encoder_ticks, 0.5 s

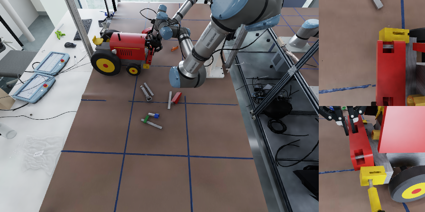R joints 37 -73 83 -9 109 3, 494 -195 106, 31 69 -65, 95 -27 17, 0. L joints -27 -143 -90 -84 -94 -158, 473 2 143, 25 2 -97, 97 -6 25, 13. Camera 375 1114 1009, 2 -56 -83, -100 -3 0
2473,1217,2989,1947,3289,2082,0,1738,423,1027,1090,976,247,13

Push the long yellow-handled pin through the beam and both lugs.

2467,1224,2990,1940,3284,2081,0,1738,423,1027,1092,976,248,13
